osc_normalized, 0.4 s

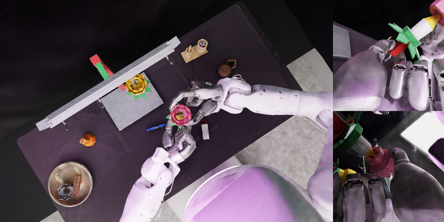R 389 -42 303, -14 99 -1, -97 -14 -18, 57, tips -59 -61 198, -56 -132 199, -27 -77 97, -7 -80 91, 11 -88 81. L 392 -43 202, 85 -47 23, -49 -87 3, 14, tips -45 84 190, -45 107 191, -27 77 97, -6 80 92, 12 87 83. Camera 379 24 1045, 6 -5 -100, -58 -81 0

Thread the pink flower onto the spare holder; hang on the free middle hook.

[0.003, 0.000, -0.047, 0.000, 0.000, 0.000, 0.22, 0.000, 0.000, 0.000, 0.000, 0.000, 0.000, 0.000, 0.000, 0.000, 0.000, 0.000, 0.000, 0.000, 0.000, 0.000, 0.000, 0.000, 0.000, 0.000, 0.000, 0.000, 1.00, 0.000, 0.000, 0.000, 0.000, 0.000, 0.000, 0.000, 0.000, 0.000, 0.000, 0.000, 0.000, 0.000, 0.000, 0.000]
